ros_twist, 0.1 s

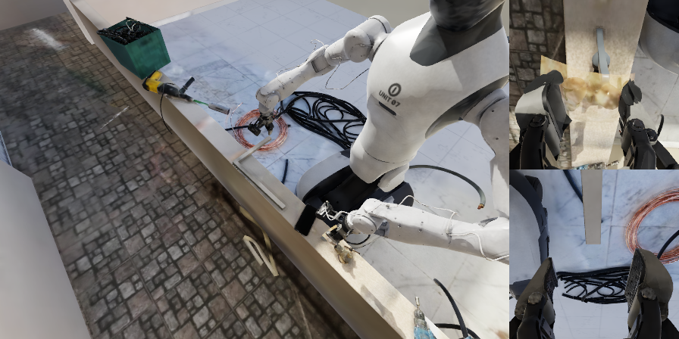R 247 -483 110, -1 1 -100, 23 -97 -1, 69. L 309 194 160, 9 -15 -98, -96 -29 -4, 49. Camera 742 273 1092, -26 -47 -84, -87 49 0

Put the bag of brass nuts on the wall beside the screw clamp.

right_twist: {linear: {x: 0.000, y: 0.000, z: 0.000}, angular: {x: 0.00, y: 0.00, z: 0.00}}
right_gripper: {position: 0.070}
left_twist: {linear: {x: -0.042, y: 0.175, z: -0.004}, angular: {x: 0.04, y: 0.01, z: 0.02}}
left_gripper: {position: 0.009}
